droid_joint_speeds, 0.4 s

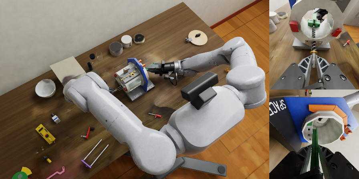R joints -40 -42 -23 -67 -33 -13 -60, 430 -117 99, 55 84 -1, 0 1 100, 16. L joints 174 77 -88 -65 -114 -39 -51, 424 126 81, -7 -71 -70, -99 -3 13, 10. Camera -34 286 1134, 35 -23 -91, -56 -83 0

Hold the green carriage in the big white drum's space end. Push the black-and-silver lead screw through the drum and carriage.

[0.00, 0.00, 0.00, 0.00, 0.00, 0.00, 0.00, 1.00, 0.00, 0.02, -0.01, -0.02, -0.01, 0.01, 0.02, 1.00]
